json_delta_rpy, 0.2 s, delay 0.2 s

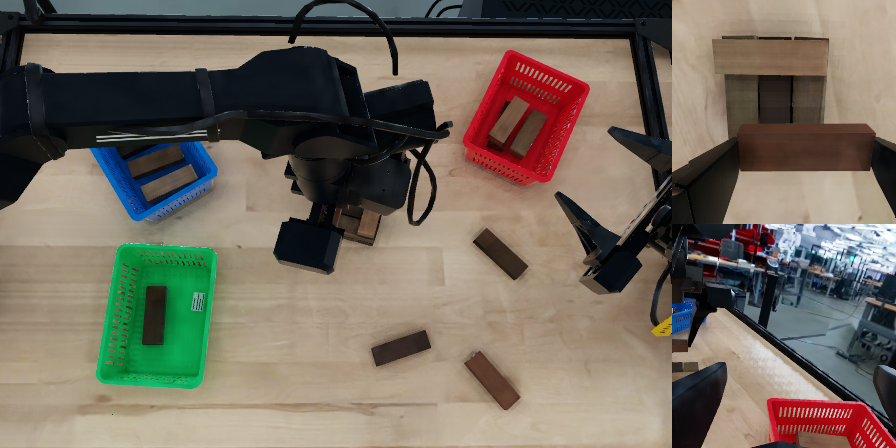R 100 -256 173, 66 75 -4, 73 -64 22, 80. L 96 4 73, -1 -10 -99, -97 25 -1, 68. Camera -118 16 708, 29 -3 -96, -1 -100 3

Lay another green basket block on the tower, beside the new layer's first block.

{"left": {"position": {"x": 1.6, "y": -3.3, "z": -1.0}, "rotation": {"roll": 0.2, "pitch": 0.0, "yaw": -0.2}, "grip": 0.72}}
